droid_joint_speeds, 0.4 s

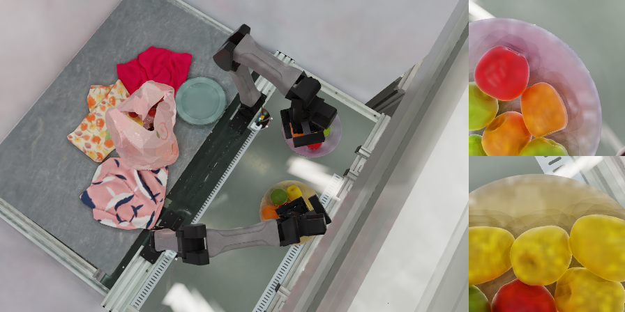R joints 41 124 113 -57 -8 -19, 353 9 92, 19 34 -92, 88 -48 0, 61. L joints -3 67 64 -74 -2 45, 188 330 151, 23 2 -97, -72 -67 -18, 73. Camera 170 -58 1053, -10 16 -98, 84 55 0

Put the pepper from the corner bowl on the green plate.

[-0.03, -0.18, 0.29, -0.41, -0.05, -0.02, 0.30, 0.00, 0.00, 0.00, 0.00, 0.00, 0.00, 0.01]
